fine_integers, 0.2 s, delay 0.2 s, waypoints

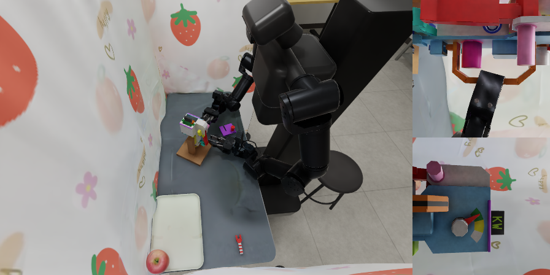R 276 -51 160, 51 81 27, 84 -53 1, 16. L 235 -5 77, 86 -50 -4, -50 -86 0, 25. Camera 323 575 956, -5 -56 -83, -100 10 0
27601,-5086,15977,-13421,-7518,-17874,1600,23495,-453,7718,19702,-5353,18919,2485

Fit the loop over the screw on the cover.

27602,-5088,15799,-13440,-7604,-17840,0,23513,-447,7720,19695,-5338,18915,2458
